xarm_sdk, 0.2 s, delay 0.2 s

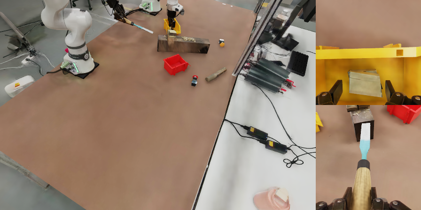R 85 -113 202, 54 15 -83, 27 -96 0, 33. L 313 271 29, 6 6 -100, 67 -74 0, 68. Camera 848 -1162 870, -23 56 -80, 89 45 6
right.set_servo_cartesian([85.3, -112.6, 202.3, 179.8, -34.2, 16.0])
right.set_gripper_position(323)
left.set_servo_cartesian([313.4, 270.6, 28.9, -179.9, -4.8, 42.3])
left.set_gripper_position(668)

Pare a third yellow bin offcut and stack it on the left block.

right.set_gripper_position(4)
left.set_servo_cartesian([314.6, 269.4, 28.1, -179.9, -4.8, 42.4])
left.set_gripper_position(277)
